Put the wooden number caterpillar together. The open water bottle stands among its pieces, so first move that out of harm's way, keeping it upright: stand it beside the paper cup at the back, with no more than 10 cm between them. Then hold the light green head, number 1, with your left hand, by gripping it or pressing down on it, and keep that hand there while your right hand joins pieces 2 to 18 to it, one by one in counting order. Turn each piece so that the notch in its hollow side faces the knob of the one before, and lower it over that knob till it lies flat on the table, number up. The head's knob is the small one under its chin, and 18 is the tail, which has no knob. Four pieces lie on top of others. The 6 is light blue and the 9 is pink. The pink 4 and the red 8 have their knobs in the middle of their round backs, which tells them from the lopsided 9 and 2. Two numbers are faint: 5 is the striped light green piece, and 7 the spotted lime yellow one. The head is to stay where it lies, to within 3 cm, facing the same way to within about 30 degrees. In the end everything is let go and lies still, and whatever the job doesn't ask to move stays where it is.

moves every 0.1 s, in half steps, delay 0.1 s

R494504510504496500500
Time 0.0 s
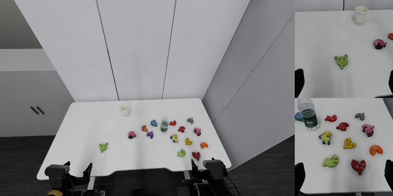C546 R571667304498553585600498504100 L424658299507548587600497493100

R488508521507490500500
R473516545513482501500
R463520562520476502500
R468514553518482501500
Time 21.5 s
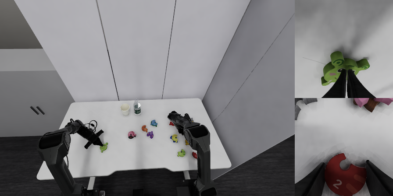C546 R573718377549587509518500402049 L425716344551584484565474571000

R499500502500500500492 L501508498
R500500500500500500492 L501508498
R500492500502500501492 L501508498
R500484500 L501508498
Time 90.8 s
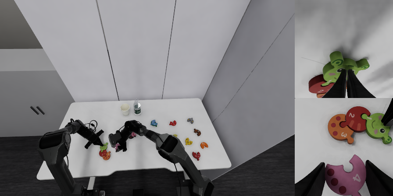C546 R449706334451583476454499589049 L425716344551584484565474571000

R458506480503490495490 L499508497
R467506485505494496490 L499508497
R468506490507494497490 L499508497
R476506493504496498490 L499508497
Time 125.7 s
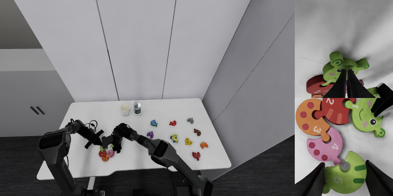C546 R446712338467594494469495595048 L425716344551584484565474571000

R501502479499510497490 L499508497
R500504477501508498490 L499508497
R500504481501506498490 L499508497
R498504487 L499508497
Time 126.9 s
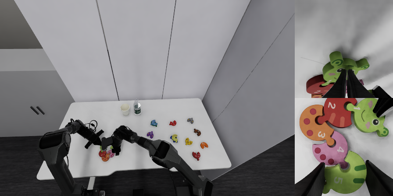C546 R446712336466594497476495597048 L425716344551584484565474571000

R506512501 L499508497
R506510501 L499508497
R504510500 L499508497
R504510500 L499508497
R504510500 L499508497
R504510500 L499508497
R504508500 L499508497
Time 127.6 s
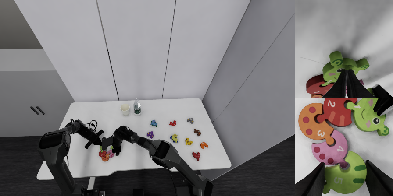C546 R446712336466594497476495597048 L425716344551584484565474571000

R503508499 L499508497
R502506501 L499508497
L499508497
L499508497
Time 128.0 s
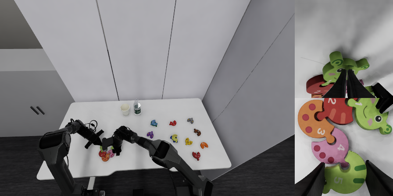C546 R447713336467594496476495597048 L425716344551584484565474571000

L499508497
L499508497
R502500501 L499508497
L499508497
R502502501 L499508497
R501504503 L499508497
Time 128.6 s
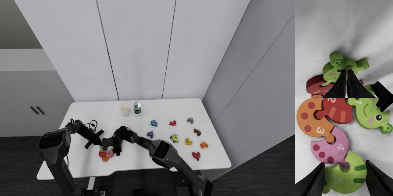C546 R447714336467594497476495597048 L425716344551584484565474571000

R501504503 L499508497
R500506500 L499508497
R501508498 L499508497
R501510498 L499508497
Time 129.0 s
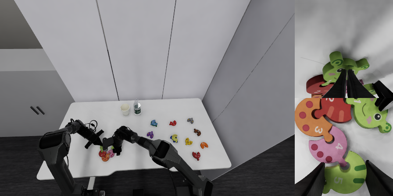C546 R447714336466594497476494597048 L425716344551584484565474571000

R501510498 L499508497
R501508498 L499508497
R501506498 L499508497
R501506498 L499508497
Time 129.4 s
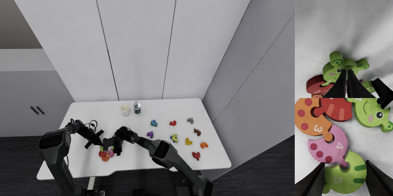C546 R447715336467594497476494597048 L425716344551584484565474571000

R499508497 L499508497
R498508499 L499508497
R499508497 L499508497
R499508497 L499508497
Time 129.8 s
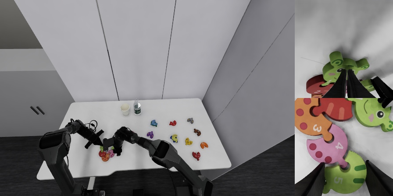C546 R447716337467594497476494597048 L425716344551584484565474571000

R499506497 L499508497
R499506497 L499508497
R499506497 L499508497
R499506497 L499508497
R501506498 L499508497
R501506498 L499508497
R501504498 L499508497
R501504498 L499508497
R501504498 L499508497
R501504498 L499508497
R501504498 L499508497
R501504498 L499508497
R500500500 L499508497
L499508497
L499508497
L499508497
R499500497 L499508497
R499500495 L499508497
R498502492 L499508497
R497502489 L499508497
R497504489 L499508497
R496504491 L499508497
R498506492 L499508497
R498506492 L499508497
R500506493 L499508497
R499506495 L499508497
R499506495 L499508497
R499506495 L499508497
R499506495 L499508497
R499506495 L499508497
R499506495 L499508497
R499506495 L499508497
R499504495 L499508497
R499504495 L499508497
R498504492 L499508497
R497506489 L499508497
R497506486 L499508497
R496504484 L499508497
R496506484 L499508497
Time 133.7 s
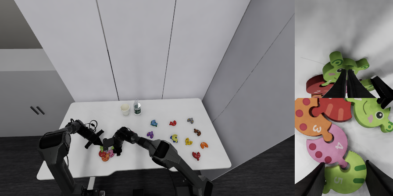C546 R447716337466594498476494597048 L425716344551584484565474571000

R498506485 L499508497
R499506486 L499508497
R499508486 L499508497
R499508486 L499508497
R501506487 L499508497
R501506487 L499508497
R501506487 L499508497
R501506487 L499508497
R501506487 L499508497
R501508487 L499508497
R501506487 L499508497
R501506487 L499508497
R500506488 L499508497
R501500487 L499508497
R501494487 L499508497
R500468488 L499508497
R498442487 L499508497
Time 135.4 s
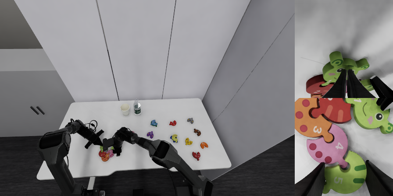C546 R446716336465594498477493597048 L425716344551584484565474571000

R497448489 L499508497
R496458495 L499508497
R497470505 L499508497
R497476510505500503490 L499508497
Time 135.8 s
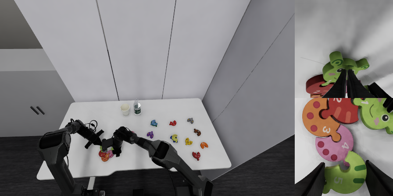C546 R447714334468595495476497597048 L425716344551584484565474571000

R498476511505500503490 L499508497
R498478511504500505490 L499508497
R498480511504500505490 L499508497
R497480510 L499508497
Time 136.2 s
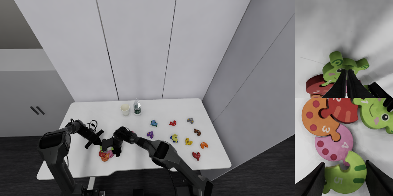C546 R447714334468595495476497597048 L425716344551584484565474571000

R496478511504500505490 L499508497
R496476511 L499508497
R497476510 L499508497
R497476510 L499508497
R496474511 L499508497
R497476510 L499508497
R497478510 L499508497
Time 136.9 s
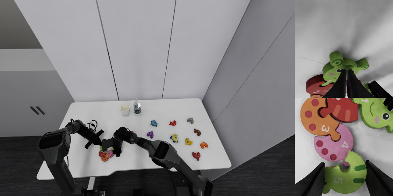C546 R447715335468595496476496597048 L425716344551584484565474571000

R496480507 L499508497
R497484505 L499508497
R499492502 L499508497
L499508497
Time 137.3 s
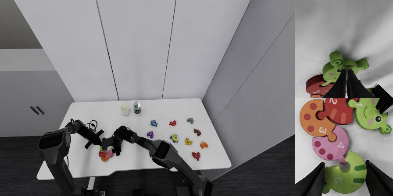C546 R447712336467594497476495597048 L425716344551584484565474571000

L499508497
L499508497
L499508497
R499502495500506500490 L499508497
R496502491500512500490 L499508497
R495502485500516500490 L499508497
R494504483498516499490 L499508497
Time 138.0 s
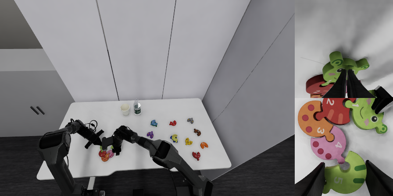C546 R447711336466594499479494598048 L425716344551584484565474571000

R495506481499510497490 L499508497
R498506485499506497490 L499508497
R501508491 L499508497
R502510497 L499508497
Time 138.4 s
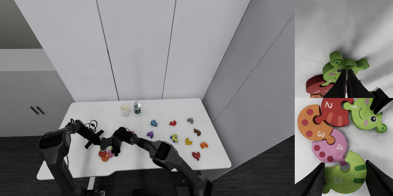C546 R446711335466594501484493598048 L425716344551584484565474571000

R503514499 L499508497
R503516499 L499508497
R504518498 L499508497
R504518500 L499508497
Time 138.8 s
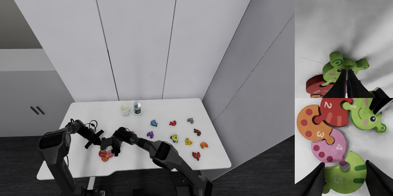C546 R446711335466594501484493598048 L425716344551584484565474571000

R503518499 L499508497
R503516499 L499508497
R504516498 L499508497
R504516498 L499508497
R504516498 L499508497
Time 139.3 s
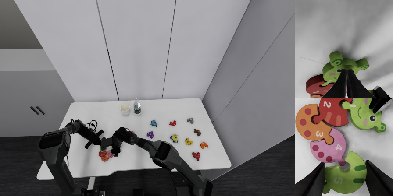C546 R446712336466594501484493599048 L425716344551584484565474571000

R504514498 L499508497
R503510499 L499508497
R501508498 L499508497
R501504498 L499508497
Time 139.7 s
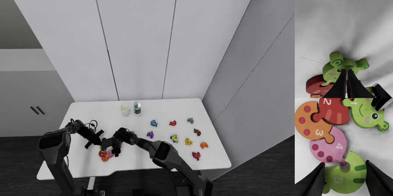C546 R447713335467594501485493599048 L425716344551584484565474571000

L499508497
L499508497
L499508497
L499508497
R500502500 L499508497
R500506500 L499508497
R500508500 L499508497
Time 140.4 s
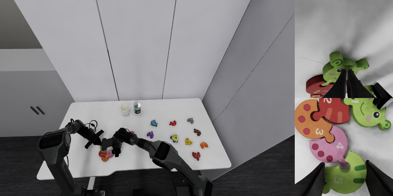C546 R447714335467594501485494599048 L425716344551584484565474571000

R499510502 L499508497
R500510500 L499508497
R500508500 L499508497
R500508500 L499508497
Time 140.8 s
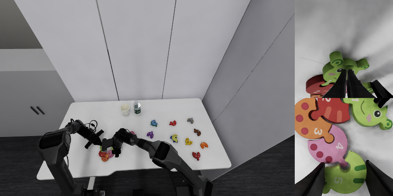C546 R447715335467594501485494599048 L426716344551584484565474571000

R500506500 L499508497
R500506500 L499508497
R500508500 L499508497
R500508500 L499508497
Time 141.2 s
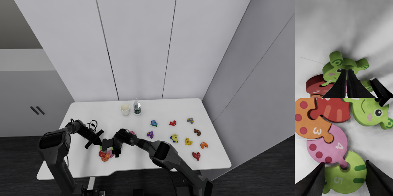C546 R447716335467594501485494599048 L426716344551584484565474571000

R501506498 L499508497
R501506498 L499508497
R501508498 L499508497
R501506498 L499508497
